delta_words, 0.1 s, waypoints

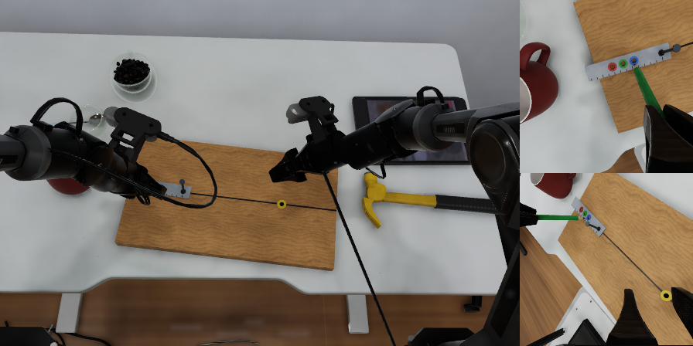R 74 710 336, -64 76 0, 66 56 50, 44. L -180 702 301, 8 98 19, 92 1 -40, 9. Camera 844, 4 91 42, 100 -4 0

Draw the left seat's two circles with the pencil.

R away 1 tipaway 0 open 1 L right 2 down 7 away 5 tipaway 0 close 9
